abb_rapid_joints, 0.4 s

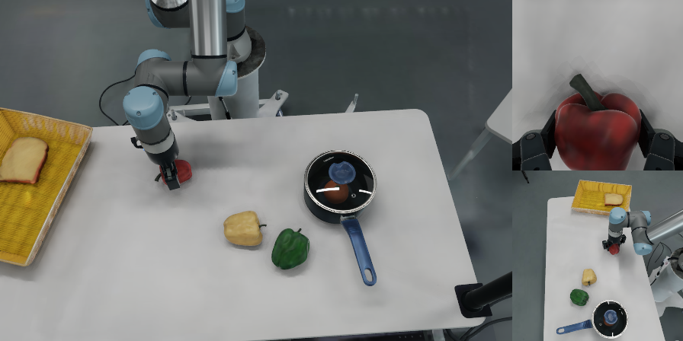R joints 116 -105 -125 -42 91 74, 469 88 11, 0 0 -100, -73 -68 0, 71. Camera 826 532 994, -41 -23 -88, -45 89 -2
MoveAbsJ [116.4,-104.9,-124.6,-41.7,91.0,73.8], vmax, fine, tool0;
g_MoveTo 70.6;

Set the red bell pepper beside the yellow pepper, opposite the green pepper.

MoveAbsJ [117.8,-103.0,-120.8,-47.7,91.1,75.2], vmax, fine, tool0;
g_MoveTo 30.6;
